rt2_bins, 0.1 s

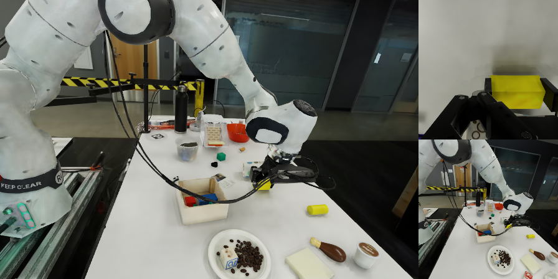R 680 68 24, -2 31 -95, -100 -2 1, 60. Camera 351 -505 463, 18 90 -40, 98 -16 9

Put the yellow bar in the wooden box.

0 121 126 145 128 128 130 197
